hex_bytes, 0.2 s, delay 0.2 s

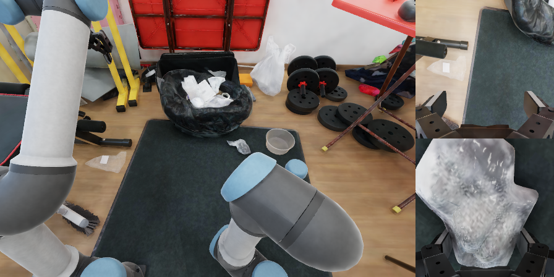R 331 930 390, 0 100 -1, 56 -1 -83, 69. L -362 350 611, 2 98 17, 100 -3 5, 85. Camera 953, 0 77 64, 100 -1 0

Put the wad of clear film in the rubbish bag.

83B68D66A8008008005D5800800800800800800000
